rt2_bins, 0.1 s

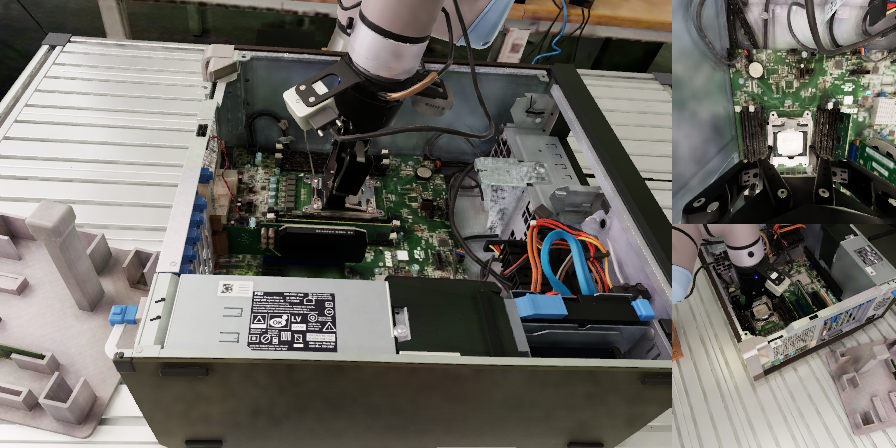R 326 -62 43, 3 -21 -98, 100 0 3, 60. Camera 810 -105 492, -67 7 -73, 2 100 8

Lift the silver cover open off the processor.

0 128 128 129 124 129 127 111
